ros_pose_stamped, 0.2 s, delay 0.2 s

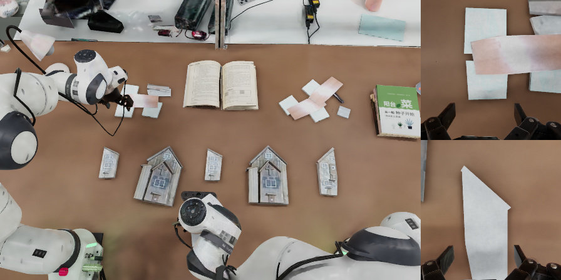R 97 65 45, 0 1 -100, 1 -100 -1, 87. L 577 438 64, 0 0 -100, -10 -100 0, 87. Camera 1 4 1129, 38 2 -93, 3 -100 -1
right_pose: {position: {x: 0.0972, y: 0.0653, z: 0.0455}, orientation: {x: -1.000, y: -0.005, z: -0.001, w: 0.003}}
right_gripper: {position: 0.0873}
left_pose: {position: {x: 0.5775, y: 0.4377, z: 0.0642}, orientation: {x: 0.999, y: -0.049, z: -0.002, w: 0.001}}
left_gripper: {position: 0.0870}

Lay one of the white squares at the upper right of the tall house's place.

right_pose: {position: {x: 0.0969, y: 0.0628, z: 0.0616}, orientation: {x: -1.000, y: -0.004, z: -0.002, w: 0.001}}
right_gripper: {position: 0.0874}
left_pose: {position: {x: 0.5774, y: 0.4376, z: 0.0643}, orientation: {x: 0.999, y: -0.049, z: -0.002, w: 0.000}}
left_gripper: {position: 0.0874}
